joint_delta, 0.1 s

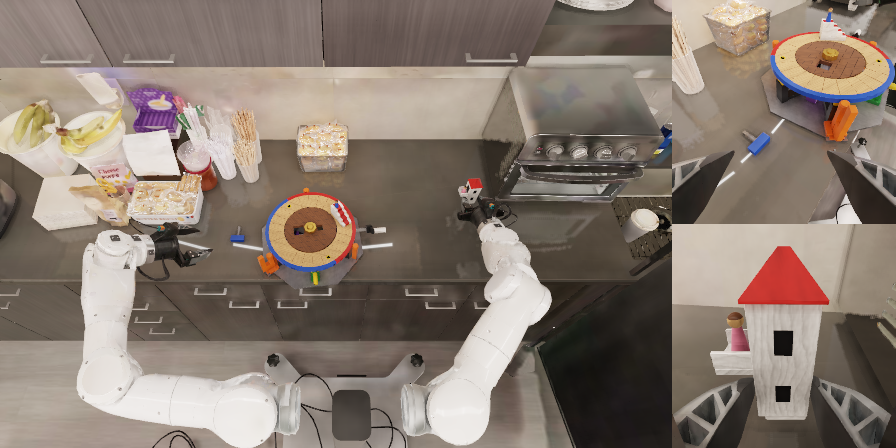R joints -167 53 100 -56 146 -26 19, 696 -421 72, 94 11 -34, 12 -99 0, 36. L joints -26 -6 30 -70 -59 12 -70, 468 423 173, 49 -62 -61, -79 -62 -1, 77. Camera -111 26 1234, 51 1 -86, 1 -100 -1

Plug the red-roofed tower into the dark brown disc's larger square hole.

R593502469383477479449464 L500500500500500500500501
